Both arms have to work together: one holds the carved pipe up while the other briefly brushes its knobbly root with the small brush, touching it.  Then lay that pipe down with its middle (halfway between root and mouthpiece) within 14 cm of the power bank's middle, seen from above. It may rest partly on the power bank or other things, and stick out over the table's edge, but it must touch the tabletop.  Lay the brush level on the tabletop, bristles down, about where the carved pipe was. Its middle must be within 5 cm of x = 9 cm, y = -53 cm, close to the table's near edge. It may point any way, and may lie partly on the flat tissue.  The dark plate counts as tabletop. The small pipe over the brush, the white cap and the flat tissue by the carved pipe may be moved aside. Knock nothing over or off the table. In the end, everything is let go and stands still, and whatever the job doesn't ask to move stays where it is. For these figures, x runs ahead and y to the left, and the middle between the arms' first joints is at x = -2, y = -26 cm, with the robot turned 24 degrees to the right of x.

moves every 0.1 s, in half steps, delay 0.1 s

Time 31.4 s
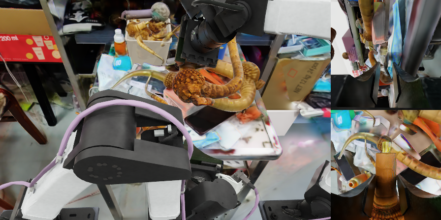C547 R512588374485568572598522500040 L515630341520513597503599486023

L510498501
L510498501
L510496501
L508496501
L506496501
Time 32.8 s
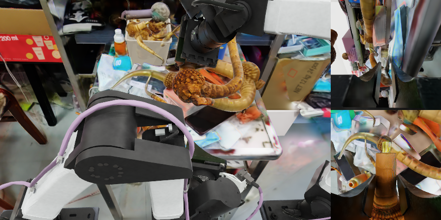C547 R512588374485568572598522500040 L517629341520513597504599486013

L498502500500500502492
hold
hold
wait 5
L503498494
L505498486
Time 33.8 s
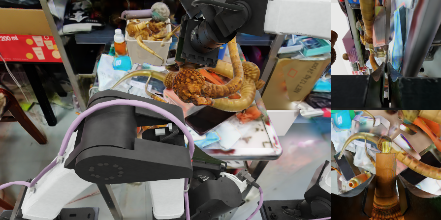C547 R512588374485568572598522500040 L517630341520513597503599486004

L515492467
L522484450
L528466430503500494496
L527448424503502494496
L513414441503506492496
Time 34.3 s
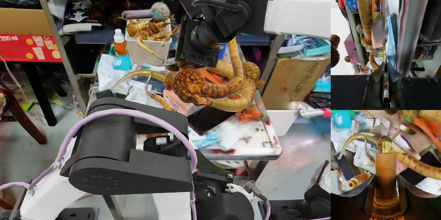C547 R512588374485568572598522500040 L521630334523515596499599485004

L502388458503510490496
L488366481503512492496
L474360494504516496496
L480404496504514502496
L490448495503512506496
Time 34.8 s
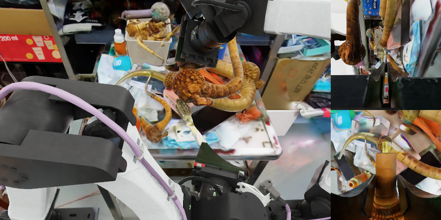C547 R512588374485568572598522500040 L522610328531513594505599485004

L498486496501508508496
L496496496501506506496
L496496496
L496496496
L498492496
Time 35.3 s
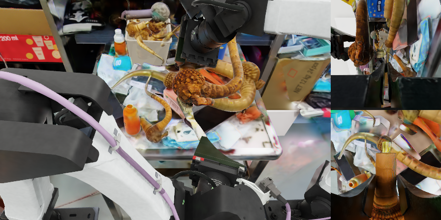C547 R512588374485568572598522500040 L521607328533513593500599486004

L500490496498502496496
L502488496499502494496
L500490496499502494496
L500496498
hold
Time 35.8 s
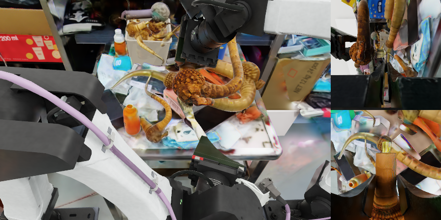C547 R512588374485568572598522500040 L521606328535513593500599486004

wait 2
L505490492
L507482487
L510478479
L512478475
L506480501
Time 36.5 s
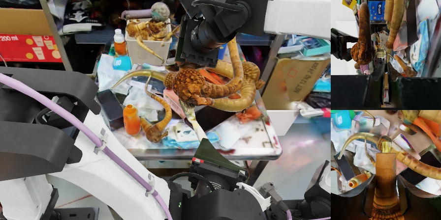C547 R512588374485568572598522500040 L522605325537514592500599485004

L494484526502492498496
L484488549502492500496
L479490560502494500496
L490492527
L507492489
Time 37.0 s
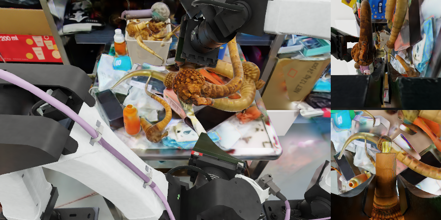C547 R512588374485568572598522500040 L520604330535514593500599485004

L519490462
L524490450
L509490485502494498496
L492494523502490498496
L478500550504488502496
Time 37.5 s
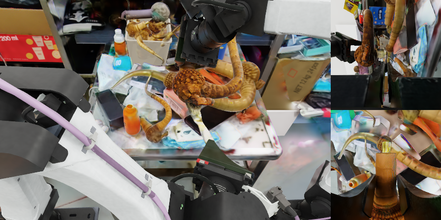C547 R512588374485568572598522500040 L524603324540514590501599484004

L475500560504488502496
L482498547504492502496
L497494516
L507494493
L509494485
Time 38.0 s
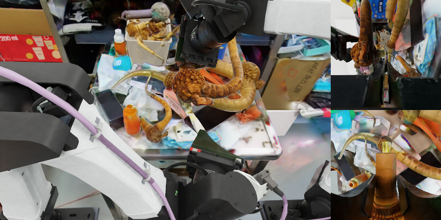C547 R512588374485568572598522500040 L520603331535514593500599485004

L510494483
L507494489
L505492490
L505492490502492500496
L507492487502492500496
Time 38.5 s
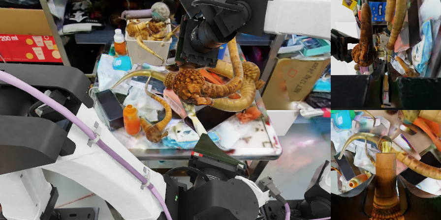C547 R512588374485568572598522500040 L522604328538514591500599485004

L505492488502492500496
L501494494502492500496
L498496500504490500496
L498494502504490500496
L498494502504490500496
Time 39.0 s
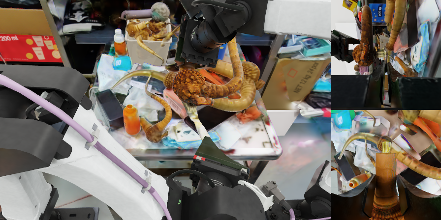C547 R512588374485568572598522500040 L523603326538515591500599484004

L500494502502492500496
L500496502502492500496
L498498502504494504496
L496500502504496504496
L496500502503496506496
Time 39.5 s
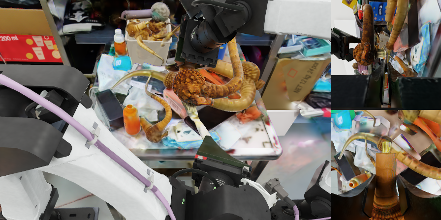C547 R512588374485568572598522500040 L523602326537514592503599484004

L496500502504498504496
hold
L496498502
L496498502
L498496502
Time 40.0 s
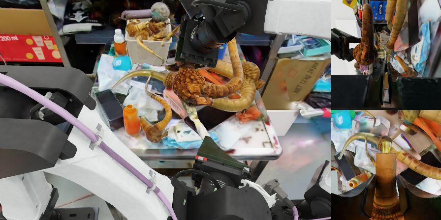C547 R512588374484568572598522500040 L523603326536514592501599485004

L498496502
L498496502
hold
hold
hold
hold
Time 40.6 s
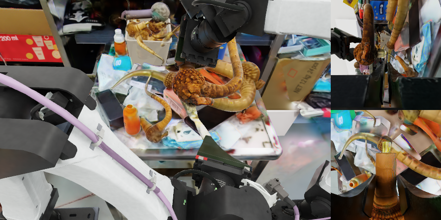C547 R512587374484568572598522500040 L523602326536513593502599485004

hold
hold
R494502495500496498490 L498508498
R487504493500490496490 L501514494498498498496
R462506481501474488490 L503526490495496486496
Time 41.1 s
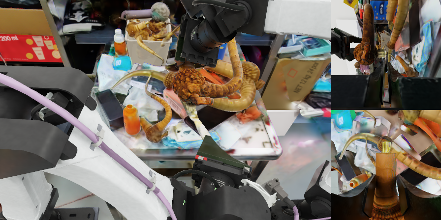C547 R512587374484568572597522500040 L523602326535513593502599486004

R440508473504458482490 L505534488490494473496
R419510467506444476490 L509532491481490442496
R405510466506438476490 L514526495471488413496
R400500471508436479490 L520520498465486391496
R398488475512436483490 L526518498463486376496
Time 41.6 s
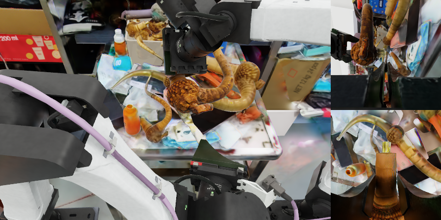C547 R503592368477571566597509524040 L521605326530510595521596484004

R398484475513436485490 L532516499462488366496
R396484475513434485490 L538514501460488360496
R394488473511434485490 L544512504459488352496
R394490473511434485490 L548514504459488346496
R395496467511436485490 L554512503460490340496
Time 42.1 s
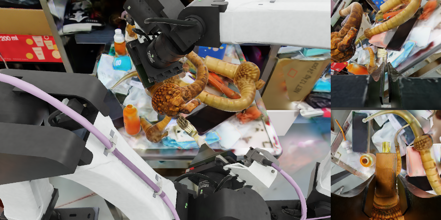C547 R487593362463573557581496558040 L522608326524507597578558476004

R397504459512438483490 L558512501460492336496
R396518451512442483490 L560518501462494336496
R396526447510446483490 L564528500466498336496
R393538442511450485490 L566538498470502339496
R389544440511454487490 L571540496472506341496
